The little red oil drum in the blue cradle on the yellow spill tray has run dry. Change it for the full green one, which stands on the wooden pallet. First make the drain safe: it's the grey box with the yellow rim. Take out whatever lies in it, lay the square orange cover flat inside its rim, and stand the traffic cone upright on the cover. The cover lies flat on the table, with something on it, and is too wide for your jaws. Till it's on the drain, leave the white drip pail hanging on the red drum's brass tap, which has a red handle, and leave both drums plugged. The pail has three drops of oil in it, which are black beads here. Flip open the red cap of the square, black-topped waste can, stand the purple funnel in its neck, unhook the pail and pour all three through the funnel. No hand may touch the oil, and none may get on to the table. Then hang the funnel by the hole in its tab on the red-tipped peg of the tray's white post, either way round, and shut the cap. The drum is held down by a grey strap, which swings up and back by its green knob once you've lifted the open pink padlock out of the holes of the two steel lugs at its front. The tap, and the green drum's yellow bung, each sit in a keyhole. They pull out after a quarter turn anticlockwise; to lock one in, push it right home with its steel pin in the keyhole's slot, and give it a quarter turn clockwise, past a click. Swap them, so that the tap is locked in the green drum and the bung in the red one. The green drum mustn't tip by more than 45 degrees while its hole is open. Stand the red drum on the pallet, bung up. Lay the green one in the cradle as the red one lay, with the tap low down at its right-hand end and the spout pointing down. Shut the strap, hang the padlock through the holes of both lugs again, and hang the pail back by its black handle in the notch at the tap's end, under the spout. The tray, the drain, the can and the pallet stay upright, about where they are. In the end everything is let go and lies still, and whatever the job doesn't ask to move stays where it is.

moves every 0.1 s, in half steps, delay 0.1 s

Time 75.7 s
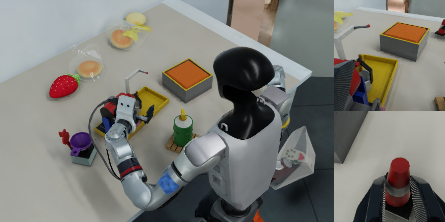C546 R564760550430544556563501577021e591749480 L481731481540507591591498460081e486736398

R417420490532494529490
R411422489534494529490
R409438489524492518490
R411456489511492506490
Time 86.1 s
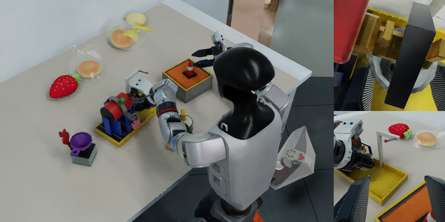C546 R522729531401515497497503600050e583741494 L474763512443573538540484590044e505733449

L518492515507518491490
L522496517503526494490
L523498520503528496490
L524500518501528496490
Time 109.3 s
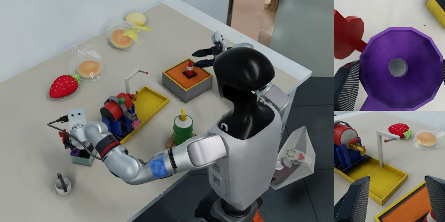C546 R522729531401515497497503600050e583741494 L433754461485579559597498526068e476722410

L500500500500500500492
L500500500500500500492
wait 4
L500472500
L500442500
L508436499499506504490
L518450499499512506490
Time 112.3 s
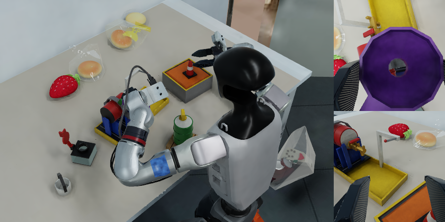C546 R522729531401515497497503600050e583741494 L481728476504575566543559431068e475713404

L532514559503528535490
L529518565503526537490
L520528570503522537490
L514536573503520537490
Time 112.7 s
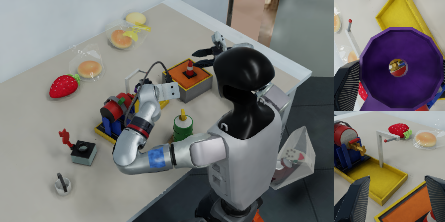C546 R522729531401515497497503600050e583741494 L488730487502573568515567427068e474713413

L506530553500512528490
L498530554500506526490
L495536560500504528490
L496540570502506531490
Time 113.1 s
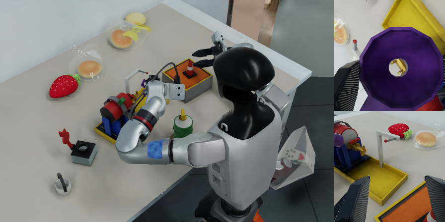C546 R522729531401515497497503600050e583741494 L491736497496573568496568427068e476714423

L491544572501504533490
L491544572502502531490
L490542569502502531490
L488530553500500524490
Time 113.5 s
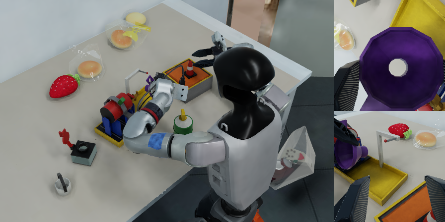C546 R522729531401515497497503600050e583741494 L492744509487572568481566427068e479716434

L487522545503500521490
L486518540503500519490
L490516539504500517490
L493510535502500514490
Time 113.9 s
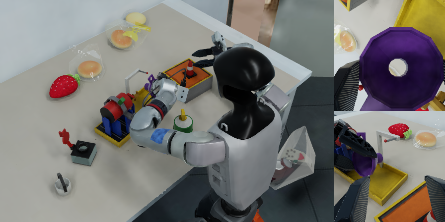C546 R522729531401515497497503600050e583741494 L492750516480570569472563428068e484717440

L490506527502498512490
L491502523503500510490
L495502521503500508490
L495500521503500507490
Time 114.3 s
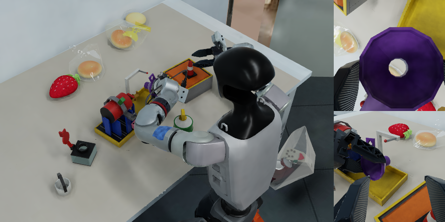C546 R522729531401515497497503600050e583741494 L491753520476569568468561427068e487718444

L495498519503500508490
L495498519503500508490
L498496516503500507490
L496494512
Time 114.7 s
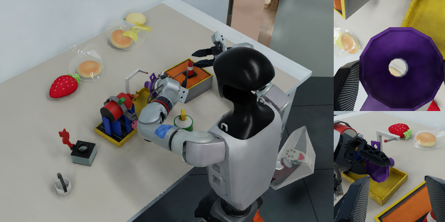C546 R522729531401515497497503600050e583741494 L491754523474568568465560428068e489718446

L495490507
L497490508
L499490506
L499490506
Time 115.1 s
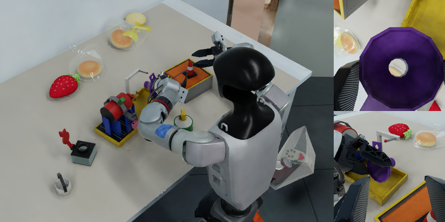C546 R522729531401515497497503600050e583741494 L491754523473568568465559428068e489718446

L499492506
L499494504
L498496502
hold
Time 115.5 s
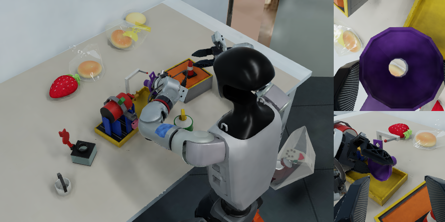C546 R522729531401515497497503600050e583741494 L491754524473567569465560428068e489718447

hold
L497494504
L495490507502498498490
L493492507
L493500507
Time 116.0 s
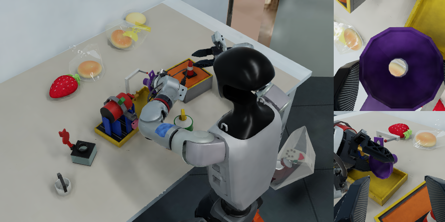C546 R522729531401515497497503600050e583741494 L490752525472566570465560429068e489717447

L493504509
L493504507
L493504507
L491504507
